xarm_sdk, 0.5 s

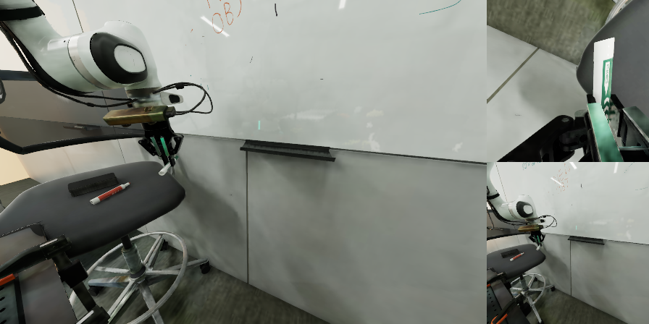R 487 159 113, 11 -1 -99, -59 81 -7, 17. Camera 249 -316 302, 75 55 -38, 59 -81 -2
arm.set_servo_cartesian([487.2, 159.2, 113.3, -175.8, 4.5, -143.5])
arm.set_gripper_position(159)

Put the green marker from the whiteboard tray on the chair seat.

arm.set_servo_cartesian([438.0, 228.7, 99.3, -178.1, 4.0, -158.9])
arm.set_gripper_position(0)
